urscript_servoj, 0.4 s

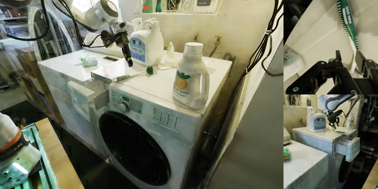R joints -7 21 25 -95 -41 93 56, 600 0 70, -13 -60 -79, 43 69 -59, 32. Camera 162 -583 352, 55 62 -56, 74 -68 -3
servoj([-0.1291, 0.3675, 0.4348, -1.6605, -0.7216, 1.6304, 0.9689])
rq_move(163)

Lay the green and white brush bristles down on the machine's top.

servoj([-0.0734, 0.4585, 0.4095, -1.5046, -0.7859, 1.5491, 1.0087])
rq_move(164)
